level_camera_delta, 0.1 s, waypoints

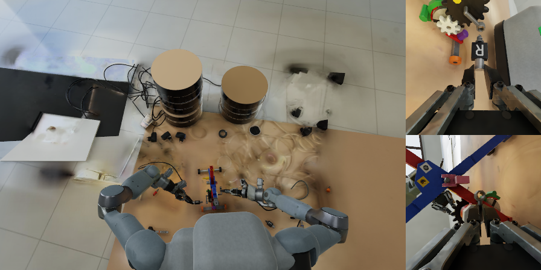R 107 1396 242, -91 38 16, 39 92 1, 7. L -69 1394 175, 75 46 -47, 7 -77 -64, 14. Camera 1517, 0 92 40, 100 0 0

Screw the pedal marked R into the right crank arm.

R500500500500500500493 L506499498500500500486
